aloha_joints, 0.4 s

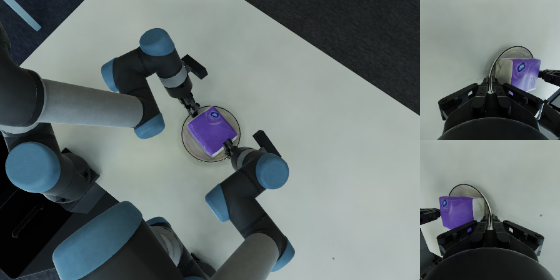R joints -195 -88 147 -148 -65 -3, 362 -98 42, 9 41 -91, -18 -89 -42, 8. L joints -208 -75 136 -158 -114 -18, 397 80 40, -8 -41 -91, -18 -89 42, 7. Camera 159 -178 1059, 19 15 -97, 62 -78 0
[-3.626, -1.318, 2.366, -2.751, -1.988, -0.313, 0.08, -3.396, -1.538, 2.564, -2.579, -1.136, -0.058, 0.09]

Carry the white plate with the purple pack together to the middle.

[-3.621, -1.321, 2.367, -2.746, -1.989, -0.308, 0.26, -3.398, -1.548, 2.569, -2.570, -1.136, -0.060, 0.27]
